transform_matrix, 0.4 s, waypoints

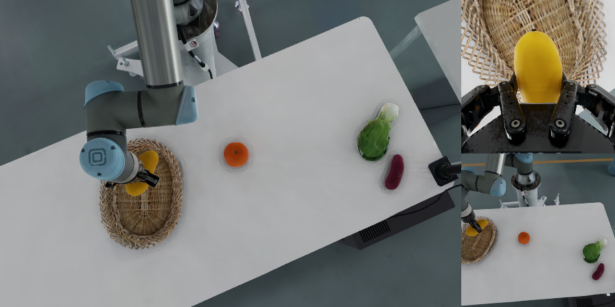R 562 -42 114, 0 0 -100, -37 -93 0, 58. Camera 633 205 1073, -15 -1 -99, -6 100 0
matrix: 0.927 -0.375 0.005 0.562 -0.375 -0.927 -0.001 -0.042 0.005 -0.001 -1.000 0.114; gripper: 0.058

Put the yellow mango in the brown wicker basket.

matrix: 0.927 -0.376 0.005 0.568 -0.376 -0.927 0.001 -0.052 0.004 -0.002 -1.000 0.047; gripper: 0.018
